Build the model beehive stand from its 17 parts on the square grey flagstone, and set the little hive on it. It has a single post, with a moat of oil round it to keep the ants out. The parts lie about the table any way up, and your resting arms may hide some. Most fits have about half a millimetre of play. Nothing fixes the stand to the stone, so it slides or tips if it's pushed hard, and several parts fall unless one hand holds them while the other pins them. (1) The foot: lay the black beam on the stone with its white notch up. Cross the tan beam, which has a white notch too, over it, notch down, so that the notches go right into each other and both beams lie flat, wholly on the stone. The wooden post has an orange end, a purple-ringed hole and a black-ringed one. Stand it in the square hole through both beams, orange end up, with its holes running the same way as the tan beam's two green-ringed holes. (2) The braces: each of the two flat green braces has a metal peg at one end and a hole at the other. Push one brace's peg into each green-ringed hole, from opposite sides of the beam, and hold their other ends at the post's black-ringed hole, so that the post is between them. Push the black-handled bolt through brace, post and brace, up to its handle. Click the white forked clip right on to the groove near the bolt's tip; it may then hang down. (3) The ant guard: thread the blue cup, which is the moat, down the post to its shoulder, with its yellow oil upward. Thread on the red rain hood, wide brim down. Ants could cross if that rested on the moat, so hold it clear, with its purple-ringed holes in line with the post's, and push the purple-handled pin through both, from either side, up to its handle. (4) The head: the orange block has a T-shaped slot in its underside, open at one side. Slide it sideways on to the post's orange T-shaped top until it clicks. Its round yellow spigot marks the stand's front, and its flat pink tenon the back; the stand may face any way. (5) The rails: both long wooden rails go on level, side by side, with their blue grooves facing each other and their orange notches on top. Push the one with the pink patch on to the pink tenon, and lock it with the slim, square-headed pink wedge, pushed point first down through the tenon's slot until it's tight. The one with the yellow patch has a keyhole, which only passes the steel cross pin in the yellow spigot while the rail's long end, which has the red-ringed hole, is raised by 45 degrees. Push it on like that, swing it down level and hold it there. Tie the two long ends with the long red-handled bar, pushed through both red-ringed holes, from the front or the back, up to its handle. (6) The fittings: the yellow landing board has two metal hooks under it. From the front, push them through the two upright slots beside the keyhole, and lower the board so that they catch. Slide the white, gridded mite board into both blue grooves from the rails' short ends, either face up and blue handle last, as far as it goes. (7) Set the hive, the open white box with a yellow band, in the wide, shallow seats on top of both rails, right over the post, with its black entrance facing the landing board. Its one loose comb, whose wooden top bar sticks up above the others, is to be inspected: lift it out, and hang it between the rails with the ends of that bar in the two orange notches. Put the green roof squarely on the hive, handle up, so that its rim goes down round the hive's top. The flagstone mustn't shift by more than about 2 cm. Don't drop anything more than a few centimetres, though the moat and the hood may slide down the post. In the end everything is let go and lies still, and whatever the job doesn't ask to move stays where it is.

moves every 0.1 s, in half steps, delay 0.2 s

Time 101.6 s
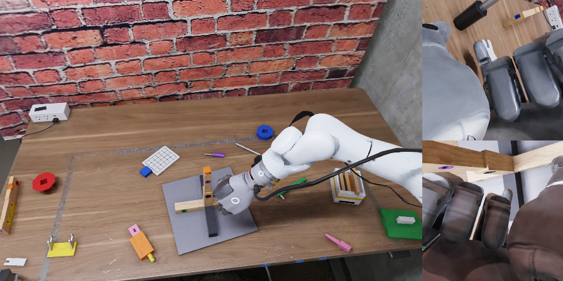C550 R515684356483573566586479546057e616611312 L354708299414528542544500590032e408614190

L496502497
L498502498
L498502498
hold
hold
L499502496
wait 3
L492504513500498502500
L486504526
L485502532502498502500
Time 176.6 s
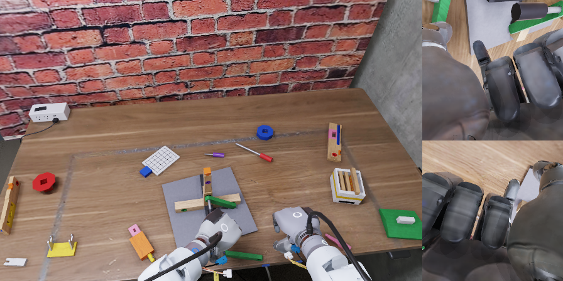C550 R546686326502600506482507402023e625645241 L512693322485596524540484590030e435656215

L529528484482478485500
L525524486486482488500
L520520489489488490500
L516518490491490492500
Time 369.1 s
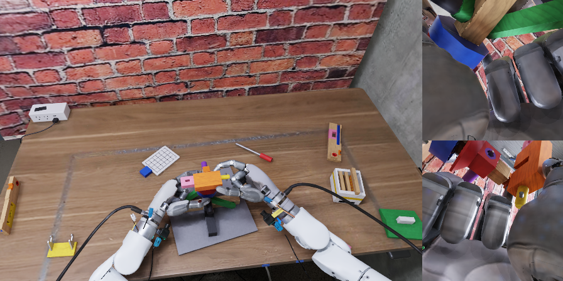C550 R506662354401501483517499401041e611654263 L496686360595526516483501599074e429654246

L499500504500500500460
L500500502500500500460
L500500502500500500460
L500500502500500500460
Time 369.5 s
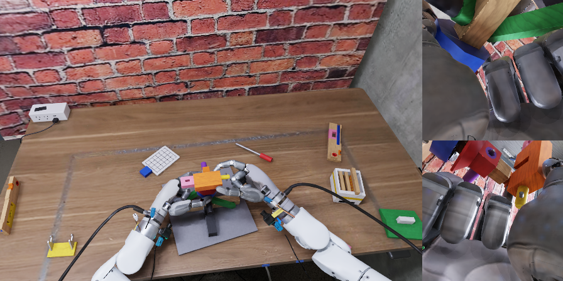C550 R506662354401501483517499401041e611654263 L497686360595526516483501598060e430654246

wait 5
R502498500
R504496503500498500490
R503498507
R500498510
R498496510
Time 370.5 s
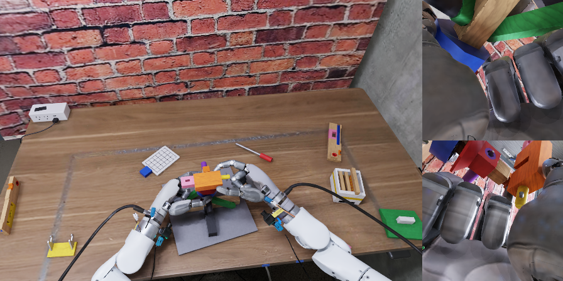C550 R506662354402500482518499402041e611654264 L497686360595526516483501599060e430654246

R497496508
R498496510
R500496510
R500496510
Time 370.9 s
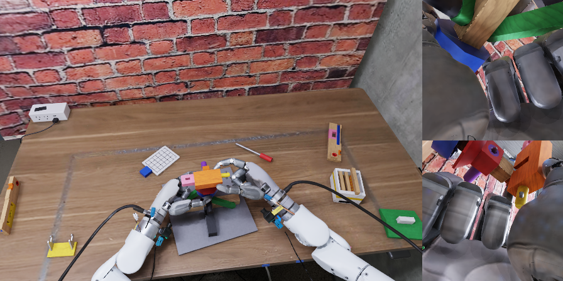C550 R506662355402501482518499402041e611654265 L497686360595526516483501598060e430654246

R500498512
R501498516
R501496518 L503500496
R502496523 L503500496
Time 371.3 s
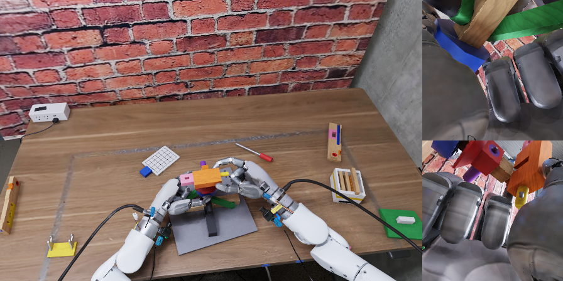C550 R506662356402501481519499402041e610654266 L497686361595526517482501598060e430654246

R502498527 L505502495
R502498527 L505502493
R500500500500500500490 L508502491
R500500500 L510502489
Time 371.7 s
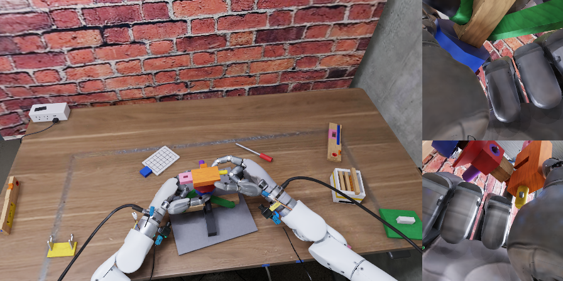C550 R504661357402501480520500402041e609655267 L496686362595526518481501598060e430654246

L510502489
R501500504 L509502491
R501500504 L509502491
R501500504 L509502491
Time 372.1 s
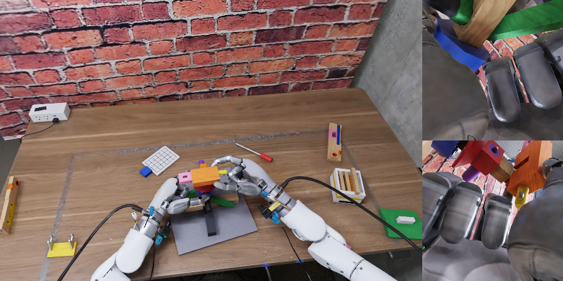C550 R504661357402501480520500402041e609655268 L496686362595526518481501598060e430654246

R501500504 L509502491
R502500500 L509502491
R503498496 L509502491
R505496495494500497490 L509502491
R509496493493498495490 L507502493
R507496497497498495490 L505502495
R504496499 L505500497
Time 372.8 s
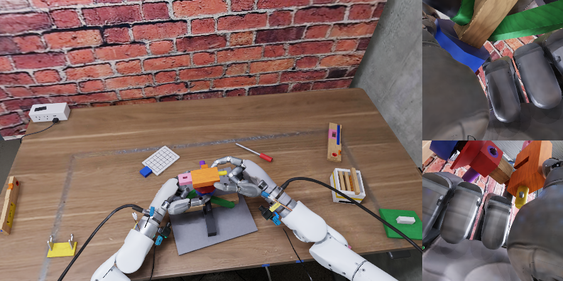C550 R505661356402501480520497402041e610654267 L497686361595526517482501598060e430654246

R502496500
R502496502
R502498502
R502498502
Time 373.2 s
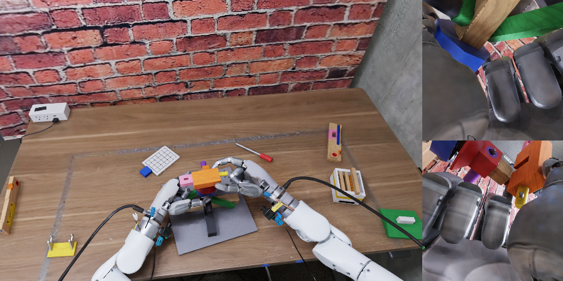C550 R505661356402502479521496402041e612653266 L497686361595526517482501598060e430654246

R502498502
R502498502
R502498502
R502498502
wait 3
R504498503500502502490
R507498505501502504490
R509500506
R509502506501502504490
R505500509
R499500508
R499500508
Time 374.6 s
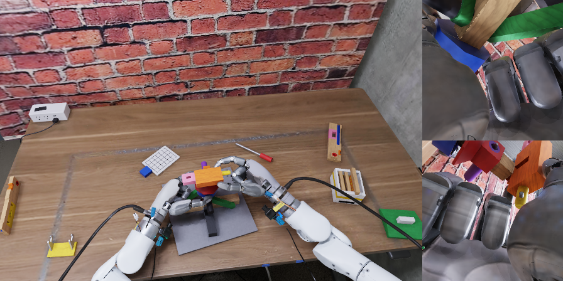C550 R507661356402501480520497402041e611654266 L498686360595526516483501599060e430654246

R499500508
R499500508
R499500508
R496500512
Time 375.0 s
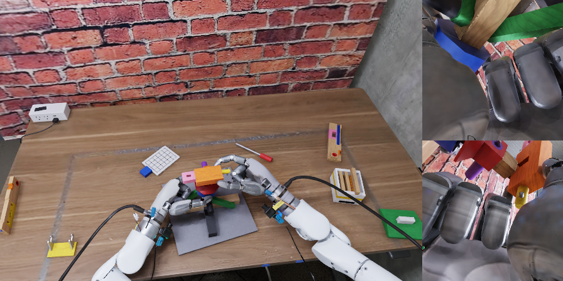C550 R507661358402500480520498402041e610654267 L498686360595526516483501599060e430654246

R496500514
R495500515
R495500515
R496500512
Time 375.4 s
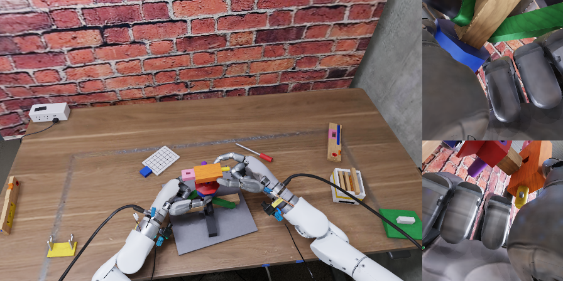C550 R506661360402500480520498402041e609654269 L498686360595526516483501599060e430654246

R496500510
R496500512
R496500510
R498500510
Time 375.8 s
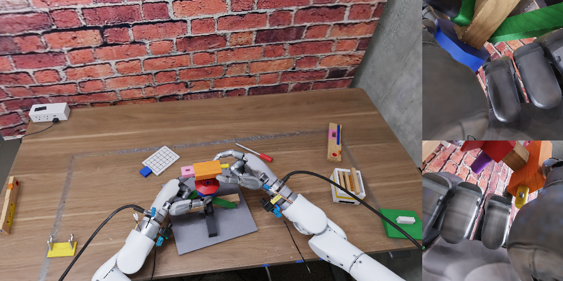C550 R506661362402500480520498402041e608654270 L498686360595526516483501598060e430654246

R501500508
R501500506
R501500506
R501500506
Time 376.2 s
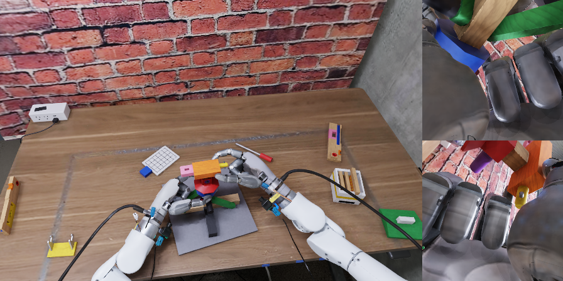C550 R505661363402500479521498402041e607654271 L497686361595526517482501598060e430654246

R503500505
R503500505
R503500505
R501500504
R501500504500500502518 L500500498500500498519
R503500505500500502518 L500500498500500498519
R503500507500502500516 L500500498500500500517
hold
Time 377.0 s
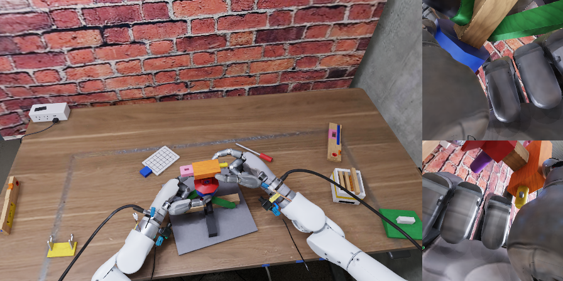C550 R505661363402500479521498402046e607655272 L497686360595526517483501598065e430654246

R497502495
R497504495 L497500504
R499504496 L497500504
R514506498 L482494501
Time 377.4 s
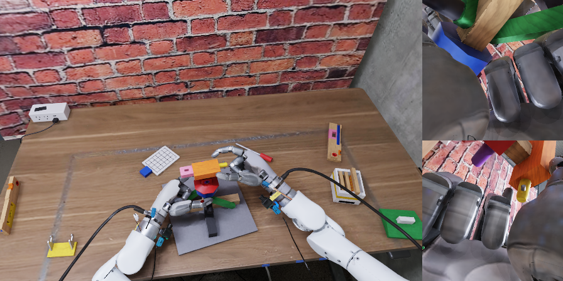C550 R506660364402500480520498402053e607654272 L498686360595526516483501599073e430654246

R526506500 L470492499
R530506503 L464490498
R516508499 L480492499
R512508498 L484492499
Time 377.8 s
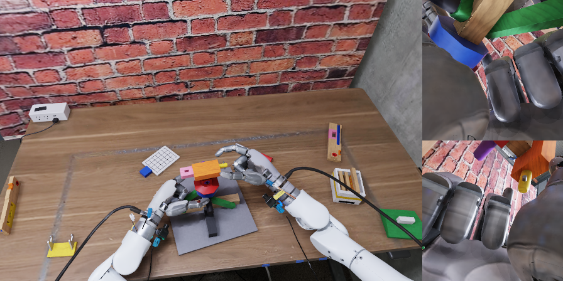C550 R509660365402500480520498402053e608654272 L495685360595526516483502598073e428654245

R513508496 L484492499
R516508499 L480492501
R514508498 L482492501
R514508498 L482492499
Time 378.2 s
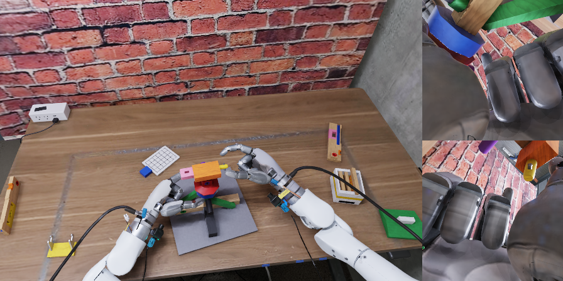C550 R512660366402500480520498402053e609653272 L492685359595526516483502598074e426653244

R514508498 L482492499
R511508496 L486494500
R503508494 L492494501
R499508494 L496496501
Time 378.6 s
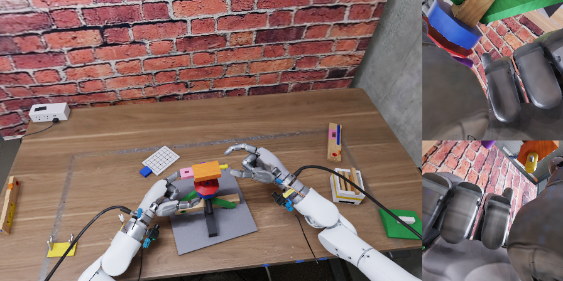C550 R515660366402500481519498402053e610652272 L489684358595526516483502598074e425652244

R499508494 L495496503
R499508494 L495496503
R499508494 L495496503
R497508493 L495496503
R497508493 L495496503
R499506496 L495496503
R499504496
R497504495
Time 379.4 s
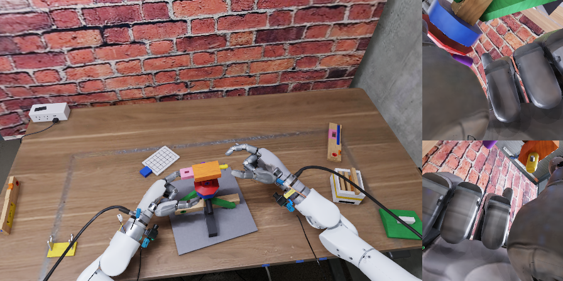C550 R515660366402500481519498402053e610652272 L488683358595526516483501598074e425652244

R497504495
R497504495
R499504496
R499504496
R498504498
R496504497
R498502498
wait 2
R496502497
R496502497
hold
R505486509510496489509
R509472520520492479509
R523460534527492474506
R527460535529492472500
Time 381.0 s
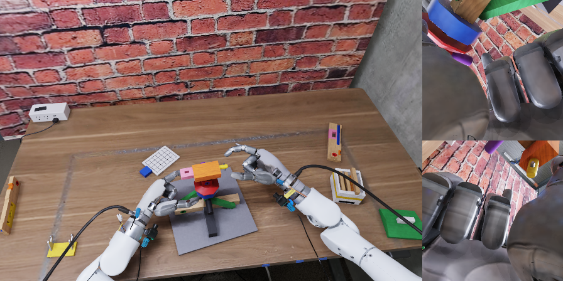C550 R515661366403506478522500402059e611651273 L488683359595526517482501598074e425652244

R531470533529492472500
R537472534527492474500
R541476535527494474500
R543478533527494472500
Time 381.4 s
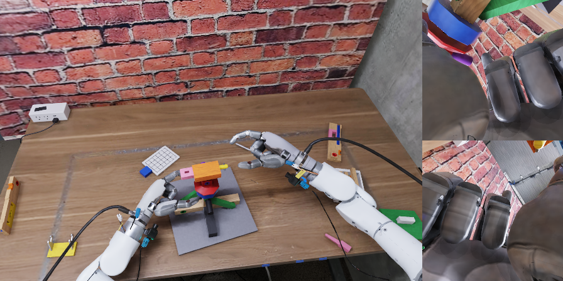C550 R520655372407528475530513405062e616644282 L488683359595526517482501598074e425652244

R547480532527492472500
R549480532527492472500
R553484535528494474500
R555486533528494474500
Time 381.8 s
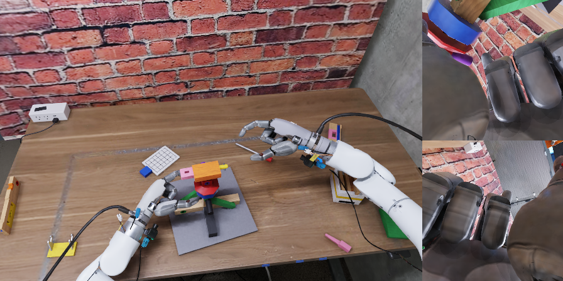C550 R529652377417550477539523411062e619637289 L488683359595526517482501598074e425652244

R558490532527494472500
R560490532527492472500
R562492532527492474500
R562494532527494474500
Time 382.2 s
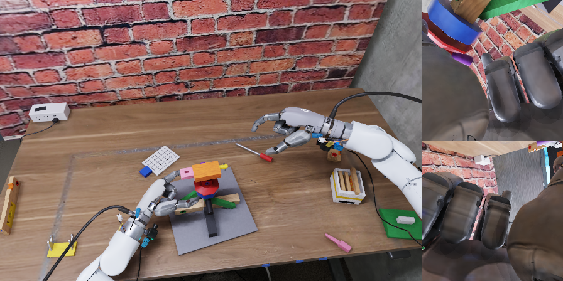C550 R539651381430569484550531419062e619630296 L488683359595526517482501598074e425652244

R562500530527494474500
R564500529527494474500
R566498531526494476500
R566498529526492478500
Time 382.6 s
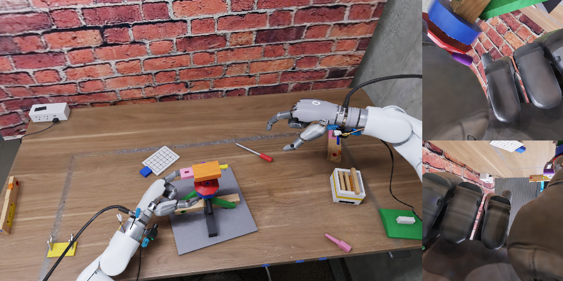C550 R551654386447584494561533428062e618622304 L488683359595526517482501598074e425652244

R571508526526490476500e526384528
R578526519525488468500e517410519
R565522511518492475500e513442508
R560508516519494481500e514460500
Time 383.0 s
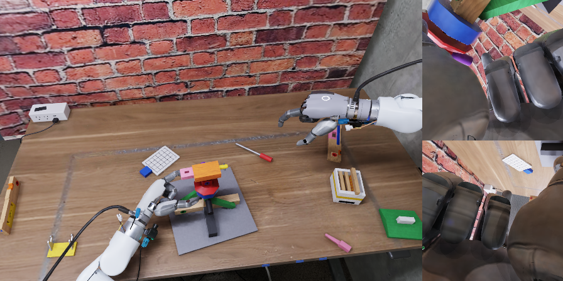C550 R562655391460591506569535437062e620609309 L488683359595526517482501598074e425652244

R558518517522492477500
R539514512515494484500
R534510514516496486500
R548524516521494481500
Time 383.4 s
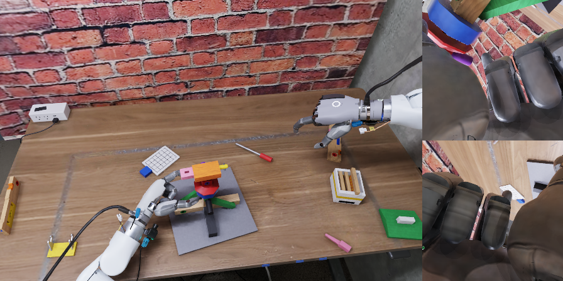C550 R574660394475595517578531445062e623601309 L488683359595526517482501598074e425652244

R543524509517494484500
R537528508515494484500
R547536512517494481500
R543534507515496484500e514490486
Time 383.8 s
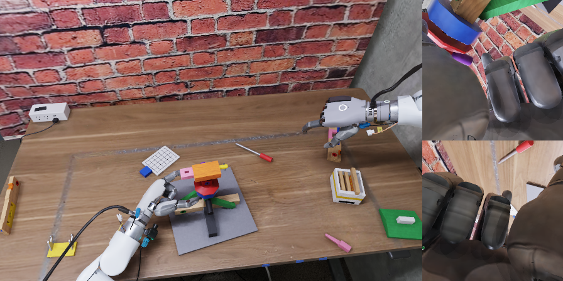C550 R583664397485595528583528452062e625599307 L488683359595526517482501598074e425652244

R539536506515494484500e512494486
R549546510518492479500
R541538509515494482500
R539542506515494484500
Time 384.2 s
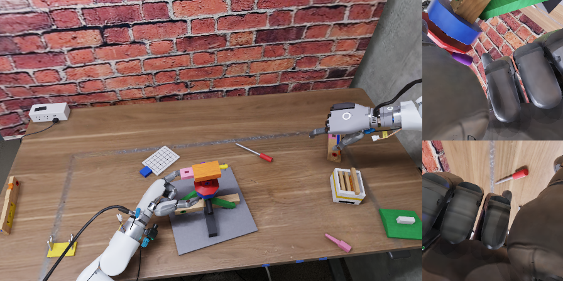C550 R592671399496592540588522458062e628599304 L488683359595526517482501598074e425652244

R543550511517494482500
R543550507515496482500
R540554504513494482500
R543558509515494482500
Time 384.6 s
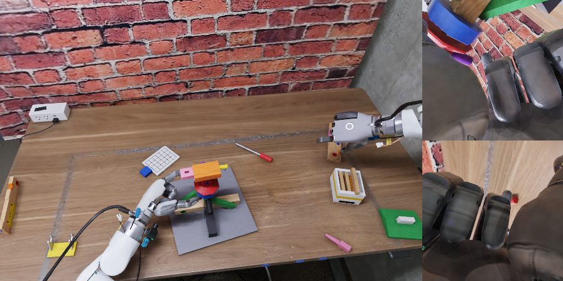C550 R601680402505586550592516464062e630601301 L488683359595526517482501598074e425652244

R541560507515494482500
R536558504513496484500
R528552504510496487500
R524546504508498491500
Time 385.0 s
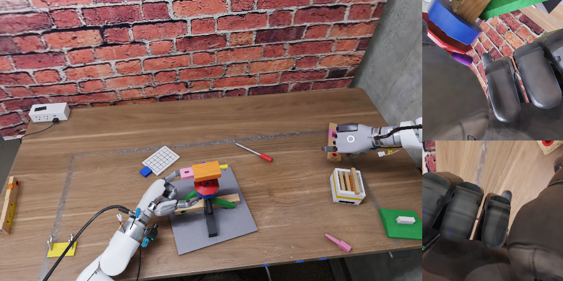C550 R609690405514579560595507469062e630604300 L488683359595526517482501598074e425652244

R518538501507498493500
R514528500505498495500
R512524500503500494500
R510520502
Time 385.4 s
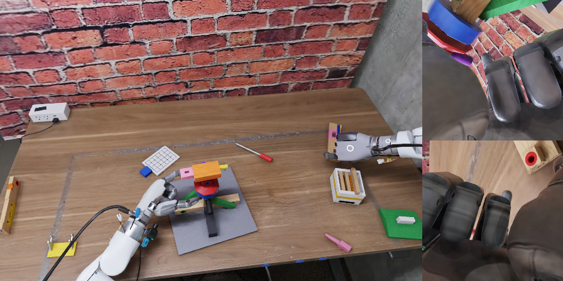C550 R613697406517574565596503471062e630608299 L488683359595526517482501598074e425652244

R508518499503498496500
R506518499
R506518499503500496500
R506518499
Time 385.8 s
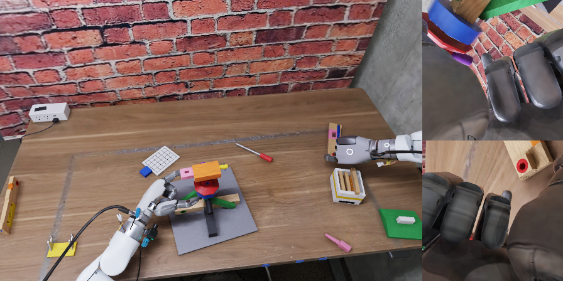C550 R615701406519572567596501472062e629609299 L488683359595526517482501598074e425652244

R504514499500498498500
R504508499
hold
hold
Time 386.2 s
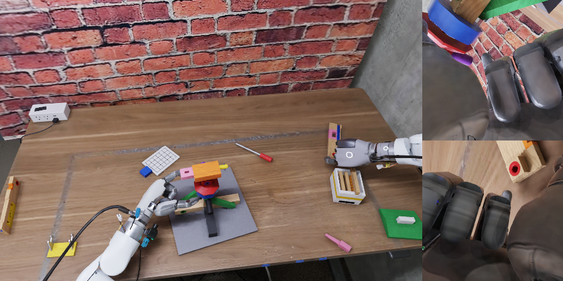C550 R616703406519571568596500472062e628611300 L488683359595526517482501598074e425652244

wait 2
R495506517
R491510529
R489510531498502500500
R501504520
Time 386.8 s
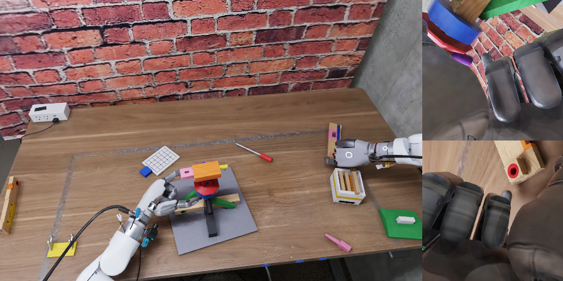C550 R615705408519571568596500473062e626612301 L488683359595526517482501598074e425652244

R504506515
R506510513
R504512513
R506506511
